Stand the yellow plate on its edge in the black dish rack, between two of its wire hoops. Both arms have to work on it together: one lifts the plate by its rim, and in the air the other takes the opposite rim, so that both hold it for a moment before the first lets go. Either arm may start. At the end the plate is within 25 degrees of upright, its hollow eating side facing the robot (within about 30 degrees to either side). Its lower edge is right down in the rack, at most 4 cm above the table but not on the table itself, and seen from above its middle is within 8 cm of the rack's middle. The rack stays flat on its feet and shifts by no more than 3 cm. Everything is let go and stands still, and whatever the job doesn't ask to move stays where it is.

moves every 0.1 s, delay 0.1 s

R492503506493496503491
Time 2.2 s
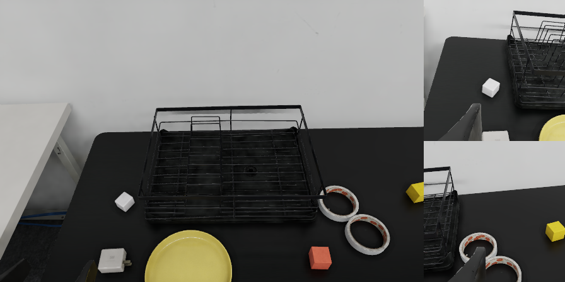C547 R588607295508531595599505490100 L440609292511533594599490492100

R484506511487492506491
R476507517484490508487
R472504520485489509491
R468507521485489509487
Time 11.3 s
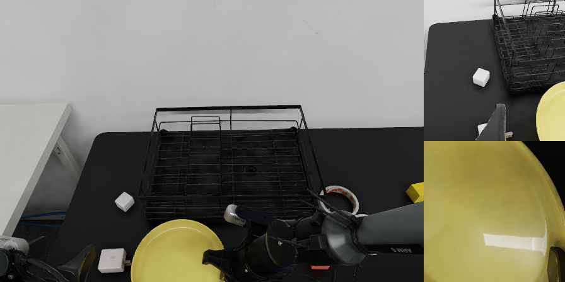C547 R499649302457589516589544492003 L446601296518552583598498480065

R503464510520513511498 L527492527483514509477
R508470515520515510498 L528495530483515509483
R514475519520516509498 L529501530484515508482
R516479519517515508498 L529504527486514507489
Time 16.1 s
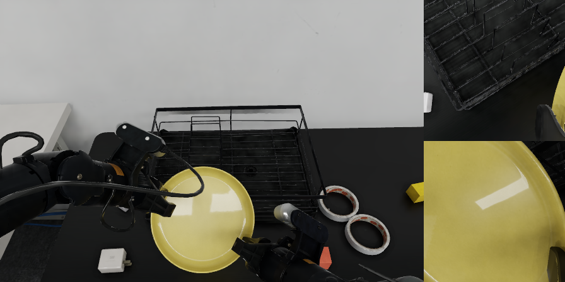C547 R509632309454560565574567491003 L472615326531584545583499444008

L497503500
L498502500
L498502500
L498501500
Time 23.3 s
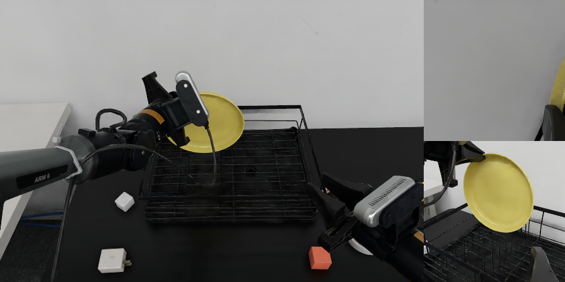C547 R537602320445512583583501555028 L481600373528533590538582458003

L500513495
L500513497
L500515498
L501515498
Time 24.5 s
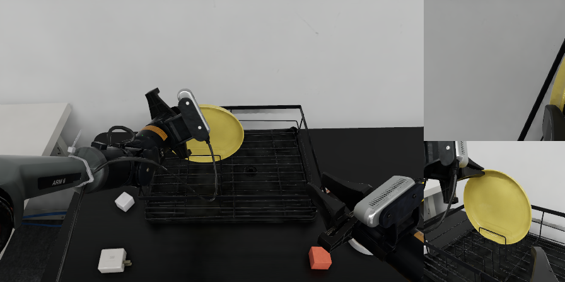C547 R537602320445512583583501555028 L481608372527533590539582458003

L500515497
L500515497
L500515497
L501515498
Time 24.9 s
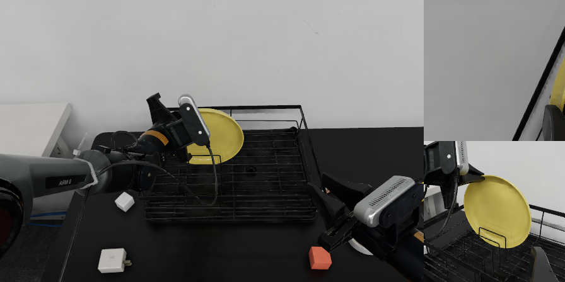C547 R537602320445512583583501555028 L481611372527533590539582458003

L501514498
L501514497
L500514497
L500514497
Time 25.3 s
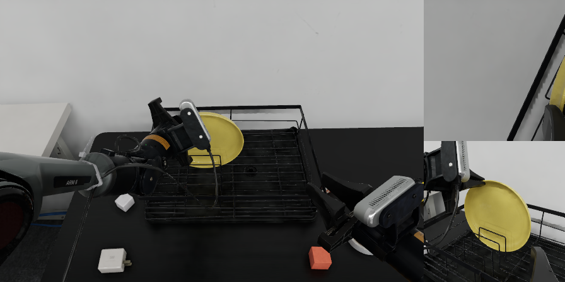C547 R537602320445512583583501555028 L481614372527533590539582458003

L500515497
L500515497
L500515497
L500514497
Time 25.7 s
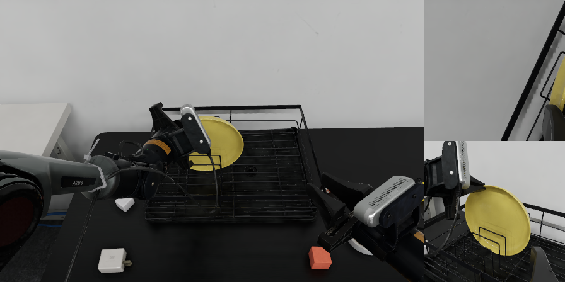C547 R537602320445512583583501555028 L481617372527533590539582458003

L500514497
L500514497
L500514497
L500514497
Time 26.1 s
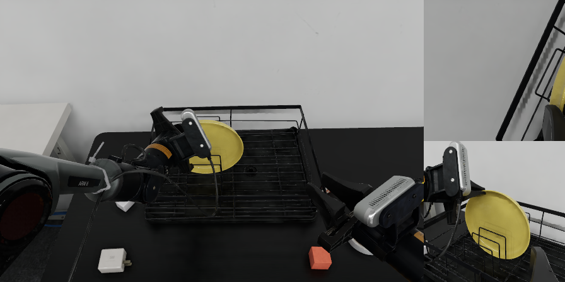C547 R537602320445512583583501555028 L481620372527533590539582458003

L500514497
L500515497
L500515497
L500514497
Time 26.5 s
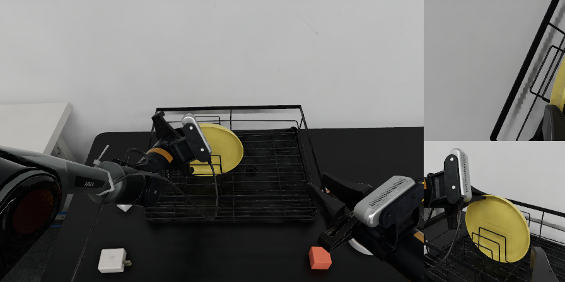C547 R537602320445512583583501555028 L481623372527533590539582458003

L500514496
L500514496
L500514496
L501513496
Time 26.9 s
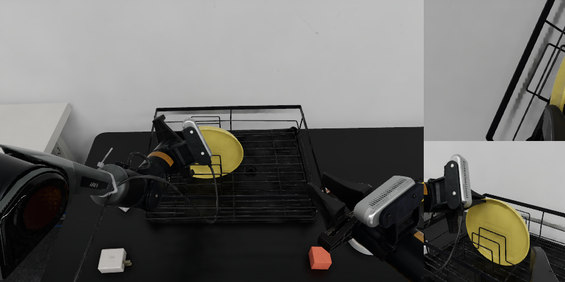C547 R537602320445512583583501555028 L481624373527532591539583459003

L500500500500500500497
hold
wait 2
L500502499500500500526
L500502499500500500526
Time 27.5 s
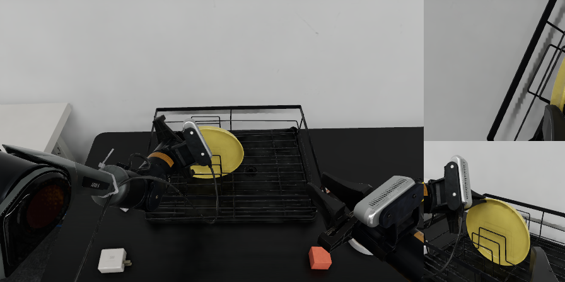C547 R537602320445512583583501555028 L481624373527531591539583460007

L500502499499500500516
L500505498
L500506498
L500505498
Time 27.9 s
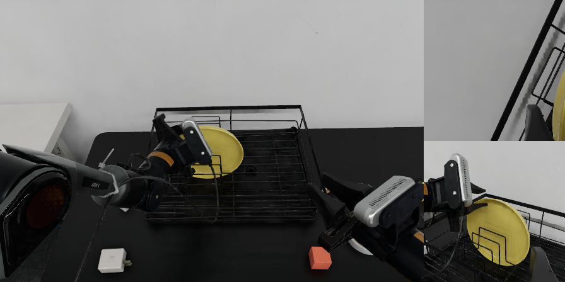C547 R537602320445512583583501555028 L482623373527530592539583461027

L499505499
L496501489
L493496479
L490486469500500500507
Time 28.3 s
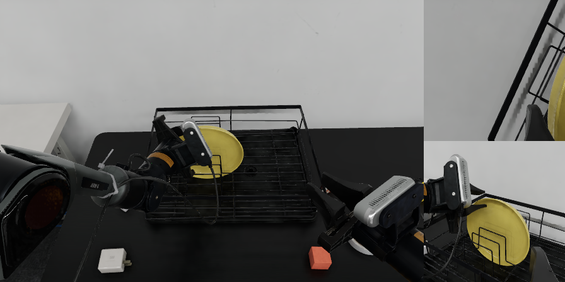C547 R537602320445512583583501555028 L481624371527531591539583460027

L489476466501500500507
L489470465501500500509
L488469464501500500506
L492482475
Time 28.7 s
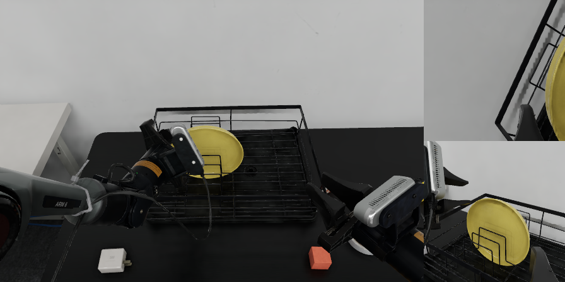C547 R537602320445512583583501555028 L478615361528530591540583460037

L495495487
L498502494
L498504496
L498504497
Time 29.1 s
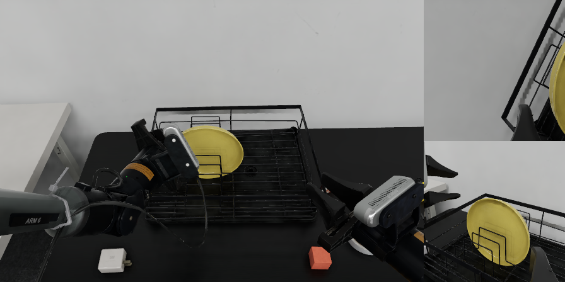C547 R537602320445512583583501555028 L477611357528530591540583461038

L499503497
L499502498
hold
hold
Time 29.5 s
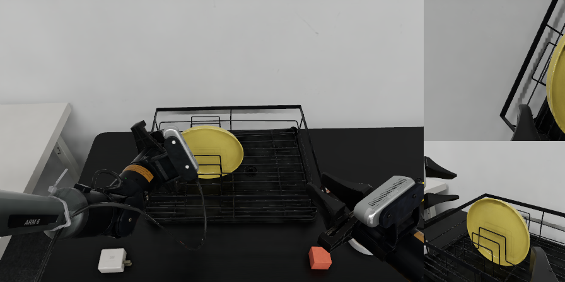C547 R537602320445512583583501555028 L477612356527531591539583460038

hold
hold
hold
hold
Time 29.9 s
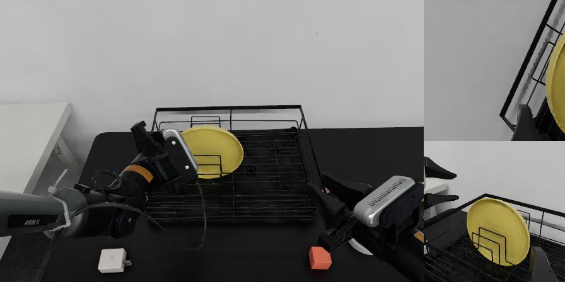C547 R537602320445512583583501555028 L477612356527531591539583460038

hold
hold
hold
hold
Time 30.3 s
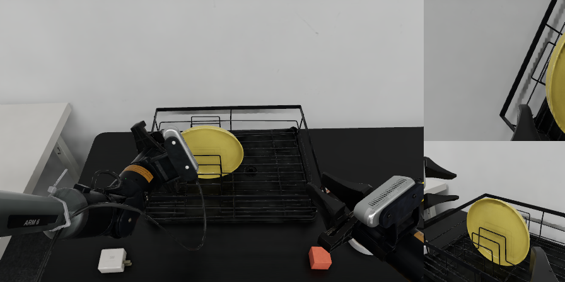C547 R537602320445512583583501555028 L477612356527531591539583460038

hold
hold
hold
hold
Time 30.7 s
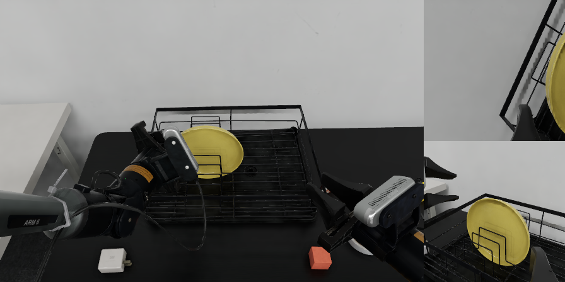C547 R537602320445512583583501555028 L477612356527531591539583460038

done
